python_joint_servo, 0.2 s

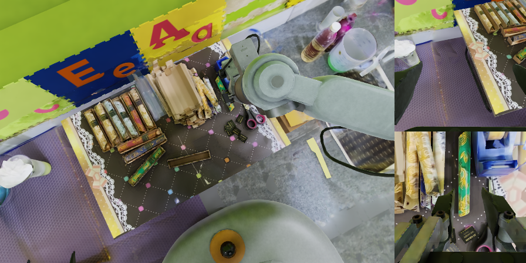R joints -19 45 -26 102 126 -41 77, 483 -200 53, 26 -1 -96, -2 -100 0, 29. L joints 121 -66 -71 -135 -33 26 24, 304 342 179, 80 -19 -57, -25 -97 -2, 92. Camera 321 -17 753, 15 -7 -99, -45 -90 0
right.servo_j([-0.331, 0.791, -0.453, 1.778, 2.198, -0.720, 1.350])
right.gripper.move(0.029)
left.servo_j([2.108, -1.149, -1.235, -2.359, -0.570, 0.447, 0.417])
left.gripper.move(0.092)

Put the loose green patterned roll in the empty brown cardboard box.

right.servo_j([-0.317, 0.785, -0.476, 1.775, 2.200, -0.711, 1.336])
right.gripper.move(0.028)
